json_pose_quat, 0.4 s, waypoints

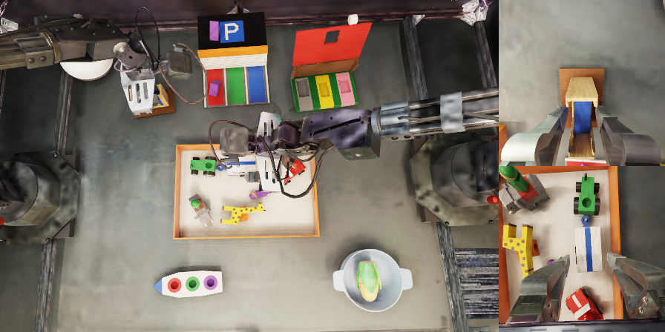R 49 -9 60, 1 50 -87, 100 -3 0, 53. L 220 212 41, 0 0 -100, 99 13 0, 33. Camera -108 -17 725, 22 1 -98, -4 -100 -2
{"right": {"position": [0.049, -0.009, 0.060], "rotation": [0.182, -0.692, -0.674, -0.184], "gripper": 0.053}, "left": {"position": [0.220, 0.212, 0.041], "rotation": [0.003, 0.661, 0.750, 0.000], "gripper": 0.033}}

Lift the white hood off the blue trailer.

{"right": {"position": [0.049, 0.001, 0.046]}, "left": {"rotation": [0.003, 0.661, 0.751, 0.000]}}
